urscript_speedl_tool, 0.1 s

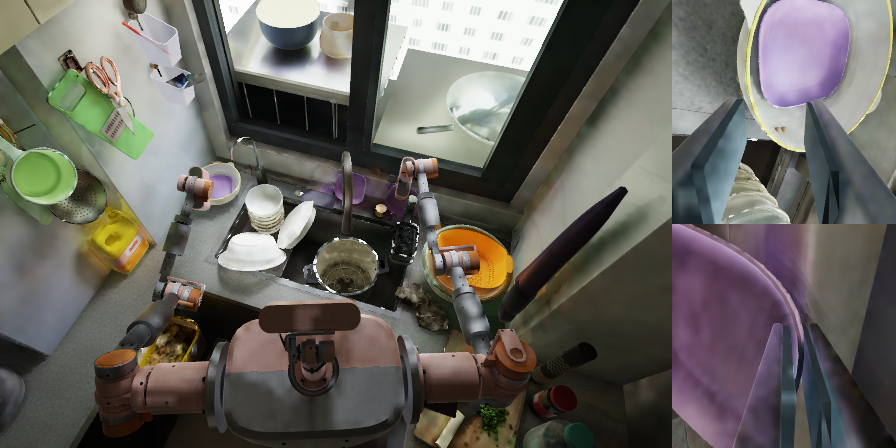R 280 1188 988, 10 86 50, 20 -51 84, 5. L -460 1160 919, -4 84 55, -6 -55 83, 26. Camera 1507, 1 83 56, 100 -2 0

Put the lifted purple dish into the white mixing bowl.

speedl(in_tool([0.029, 0.021, -0.037, -0.13, -0.01, 0.07]), a=5) # right
rq_move(255) # right
speedl(in_tool([-0.063, -0.042, -0.071, 0.00, -0.08, 0.23]), a=5) # left
rq_move(171) # left
